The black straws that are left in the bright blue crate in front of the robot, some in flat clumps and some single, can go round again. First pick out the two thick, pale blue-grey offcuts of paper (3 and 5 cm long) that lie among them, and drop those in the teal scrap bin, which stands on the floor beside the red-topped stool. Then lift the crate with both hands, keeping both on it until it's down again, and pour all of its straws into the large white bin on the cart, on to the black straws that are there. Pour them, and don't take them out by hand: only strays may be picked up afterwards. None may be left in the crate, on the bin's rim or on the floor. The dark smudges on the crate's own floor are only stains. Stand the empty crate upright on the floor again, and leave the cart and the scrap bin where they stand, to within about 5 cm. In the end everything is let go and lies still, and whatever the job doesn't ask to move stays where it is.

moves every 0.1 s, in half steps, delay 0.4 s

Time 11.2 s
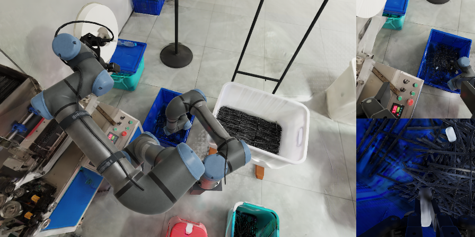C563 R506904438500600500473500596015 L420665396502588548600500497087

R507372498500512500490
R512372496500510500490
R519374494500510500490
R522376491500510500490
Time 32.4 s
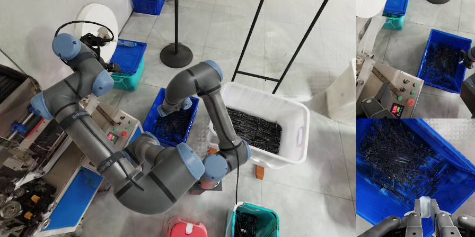C563 R501819435500600500534500406015 L420665396502588548600500497087

R589410463500510500490
R590412461500510500490
R588412461500510500490
R588412461502510501490
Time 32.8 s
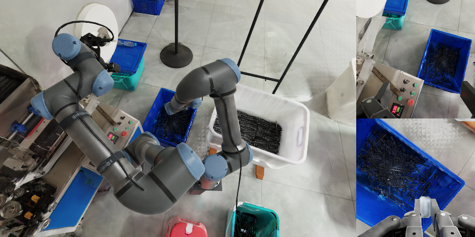C563 R517802427500600500528499404015 L420665396502588548600500497087

R590412461502510501490
R590412461502510501490
R590412461500510500490
R590410461500510500490
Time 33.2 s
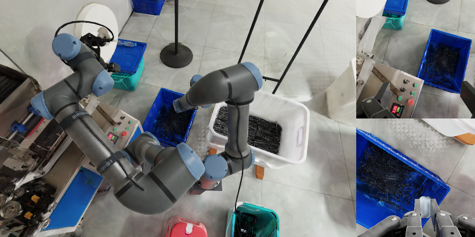C563 R534787420500600499521499402015 L420665396502588548600500497087

R588410459500510500490
R588412459502510501490
R588412459502510501490
R573428468500508500490
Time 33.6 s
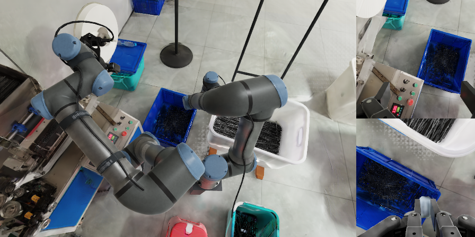C563 R550771413500600500515499401015 L420665396502588548600500497087

R557442475
R529470489
R514486496
hold
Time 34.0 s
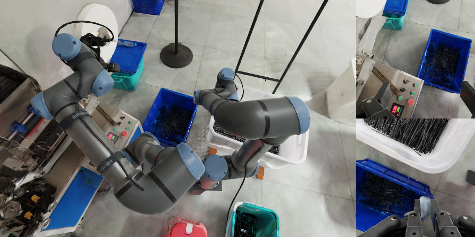C563 R565756405500600500509500400015 L420665396502588548600500497087

hold
R506498502
R520502498502502501490
R542506494
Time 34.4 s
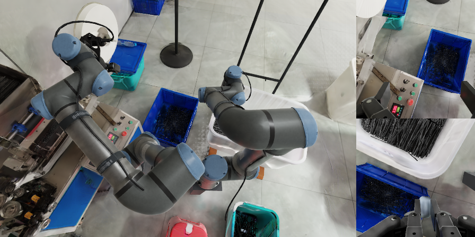C563 R569752404500600500508500400015 L420665396502588548600500497087

R566512487500504500490
R588516480500504500490
R607518472500506500490
R626520459500506500490
R640524445500508500490
R652528430500508500490
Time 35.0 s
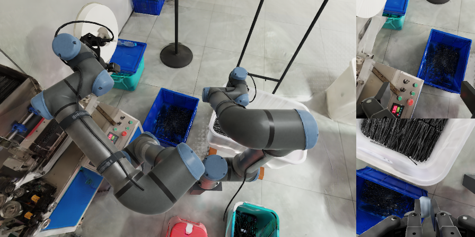C563 R577753402500600500507500400015 L420665396502588548600500497087

R661530410500508500490
R664534388500508500490
R665534367500510500490
R660538346500510500490
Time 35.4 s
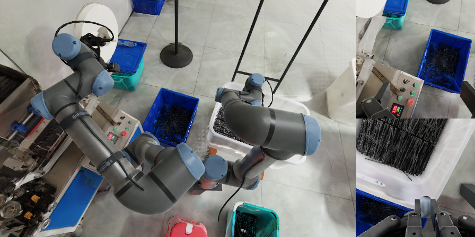C563 R604758393500600500502500400015 L420665396502588548600500497087

R652540324500510500490
R638542305500510500490
R621542286500512500490
R603542271500512500490
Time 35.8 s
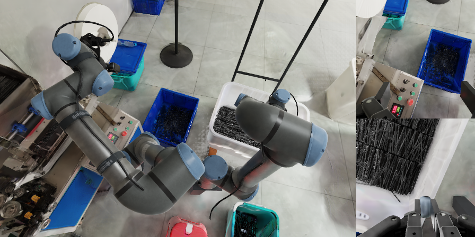C563 R634764370500600500496500400015 L420665396502588548600500497087

R580544259500510500490
R557546253500510500490
R531546248500510500490
R507544250500512500490
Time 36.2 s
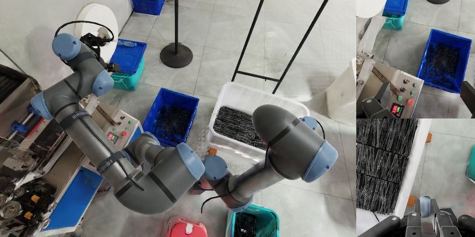C563 R654771337500600500490500400015 L420665396502588548600500497087

R481542256500510500490
R461542266500510500490
R444542279500508500490
R429540297500508500490
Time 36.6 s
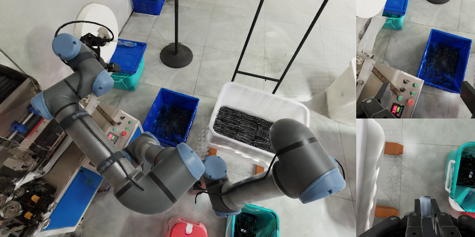C563 R664781286500600500483500402015 L420665396502588548600500497087

R418536317500508500490
R413534336500508500490
R412530357500508500490
R415528379
